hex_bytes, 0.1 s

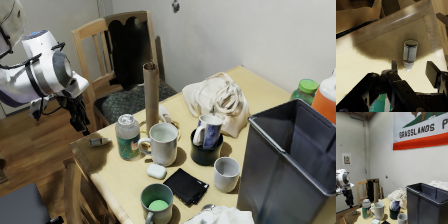R -270 686 725, 21 98 2, -19 2 98, 43. Camera 782, 0 65 76, 100 0 0

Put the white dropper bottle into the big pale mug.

8008008008008008007B3
